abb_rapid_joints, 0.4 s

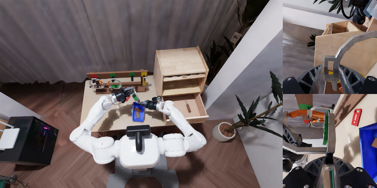R joints -81 -43 63 -108 135 37 -16, 405 -23 192, 36 90 -25, -7 -24 -97, 14. L joints 56 -40 -43 -94 19 -35 -4, 499 32 295, 40 -91 2, -19 -11 -98, 26. Camera -148 -15 1333, 50 -2 -87, -6 -100 -1
T_ROB_R: MoveAbsJ [-81.1,-42.9,63.2,-108.3,135.4,36.5,-16.1], vmax, fine, tool0;
T_ROB_R: g_MoveTo 13.6;
T_ROB_L: MoveAbsJ [55.6,-40.5,-43.3,-94.0,19.2,-34.6,-4.5], vmax, fine, tool0;
T_ROB_L: g_MoveTo 26.0;

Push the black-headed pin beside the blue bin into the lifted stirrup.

T_ROB_R: MoveAbsJ [-79.9,-43.9,62.6,-107.0,135.1,36.9,-16.6], vmax, fine, tool0;
T_ROB_R: g_MoveTo 0.0;
T_ROB_L: g_MoveTo 0.0;
